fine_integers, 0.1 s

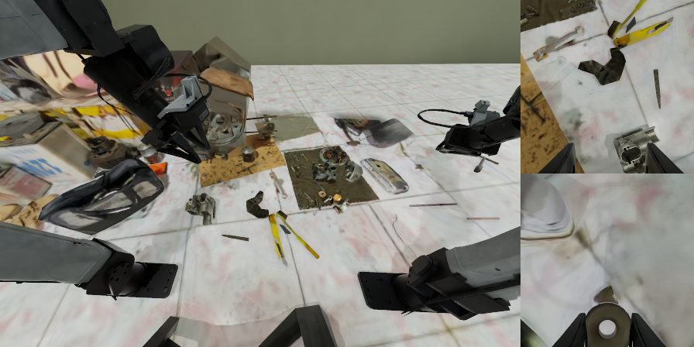R 381 -591 123, 49 -24 -84, -44 -90 -1, 28. L 228 153 240, -10 -55 -83, -98 17 1, 44. Camera -13 4 464, 62 4 -78, 4 -100 -2
38117,-59149,12277,28231,-6664,8435,2772,22761,15286,23992,17000,-20189,5047,4369

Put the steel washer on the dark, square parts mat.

36811,-55253,13886,28407,-5304,9215,0,22765,15271,23968,16984,-20195,5041,4439
